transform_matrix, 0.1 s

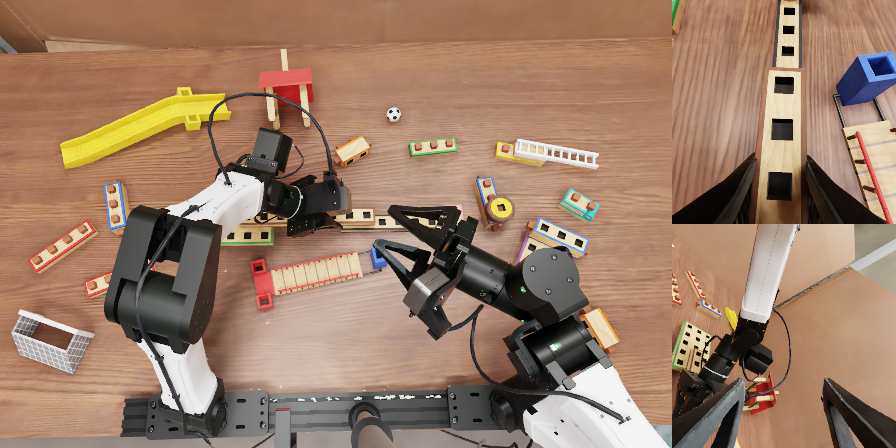R 218 -37 311, 49 87 2, 42 -26 87, 53. L 340 32 42, 0 -70 -71, -100 1 -1, 31. Camera 27 32 872, 34 0 -94, -2 -100 -1
right matrix: -0.762 0.419 0.494 0.218 0.423 -0.257 0.869 -0.037 0.491 0.871 0.019 0.311; gripper: 0.053
left matrix: -0.014 -1.000 0.000 0.340 -0.712 0.010 -0.702 0.032 0.702 -0.010 -0.712 0.042; gripper: 0.031

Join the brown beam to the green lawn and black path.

right matrix: -0.762 0.420 0.493 0.218 0.422 -0.256 0.870 -0.037 0.492 0.871 0.018 0.311; gripper: 0.054
left matrix: -0.013 -1.000 -0.002 0.338 -0.714 0.010 -0.700 0.032 0.700 -0.008 -0.714 0.040; gripper: 0.000
